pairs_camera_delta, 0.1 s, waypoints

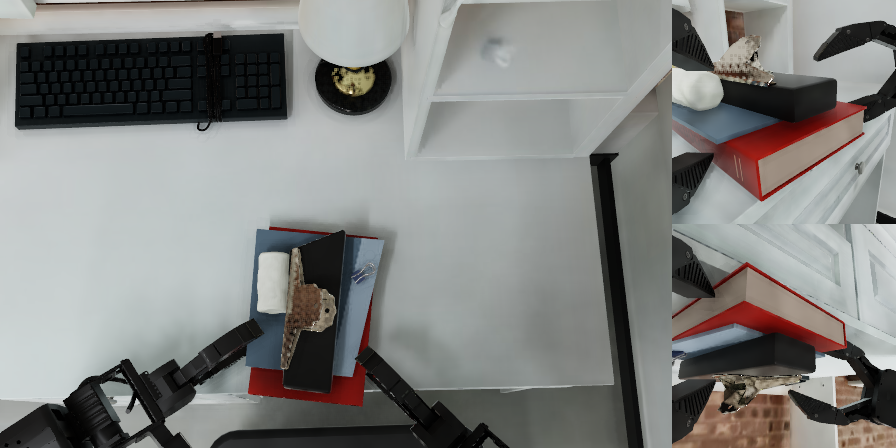R 46 200 1130, -66 -59 47, -23 -44 -87, 78. L -121 163 1140, 77 -47 44, -25 40 88, 77. Camera 1198, 0 -25 -97

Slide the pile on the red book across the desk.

R: position x=+5 y=+8 z=-7 rotation rx=-0.1 ry=-1.5 rz=-0.9 grip=-2 | L: position x=+20 y=+18 z=-10 rotation rx=-0.2 ry=+1.2 rz=+1.1 grip=-2
